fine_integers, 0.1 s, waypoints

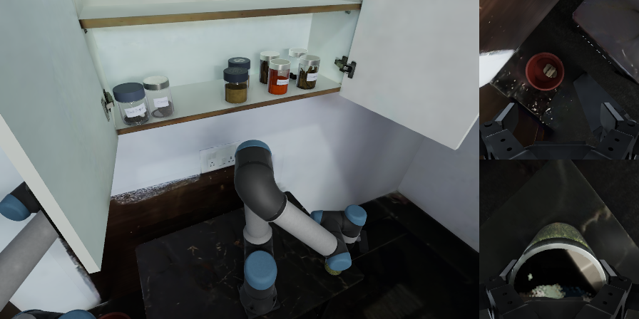R 9 -678 91, 1 0 -100, -83 56 -1, 78. L 334 303 320, -1 0 -100, -66 -75 0, 85. Camera -432 -77 1099, 75 -26 -61, -32 -95 0
934,-67840,9108,-14688,27716,-77,7803,33447,30262,31993,29390,-11083,-156,8495

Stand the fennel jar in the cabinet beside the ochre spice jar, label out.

1043,-67860,8638,-16839,26481,-95,8499,33444,30264,31987,29390,-11083,-158,8493
